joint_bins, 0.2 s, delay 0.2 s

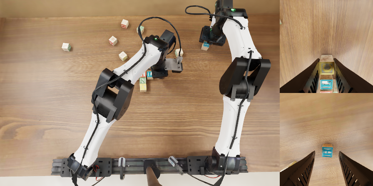R joints -4 149 137 -63 3 9, 560 -302 53, 25 -6 -97, -25 -97 0, 58. L joints -35 144 123 -62 11 53, 403 -70 28, -1 -23 -97, -100 -2 1, 29. Camera 65 30 786, 31 0 -95, -2 -100 -1

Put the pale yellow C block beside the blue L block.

128 129 126 130 128 130 165 128 125 123 130 128 129 54
